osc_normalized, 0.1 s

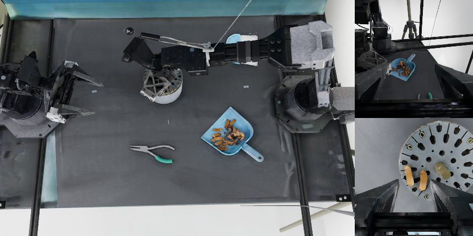R 45 29 131, 10 16 -98, 82 -57 -1, 42. L -61 186 297, -21 -98 -3, -98 21 1, 67. Camera -319 -11 993, 28 -2 -96, -2 -100 1

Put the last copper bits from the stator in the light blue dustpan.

[0.001, 0.001, -0.004, 0.000, 0.000, 0.000, -0.29, 0.000, 0.000, 0.000, 0.000, 0.000, 0.000, -0.98]
